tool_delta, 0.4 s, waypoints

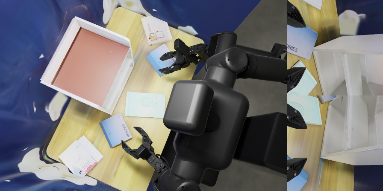R 91 1106 364, -74 67 -3, 12 18 98, 64. L -77 1130 7, -63 49 60, 67 -4 74, 85. Camera 1287, 0 98 18, 100 0 0

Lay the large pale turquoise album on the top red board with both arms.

R461453524511490507468 L492552538483487503473
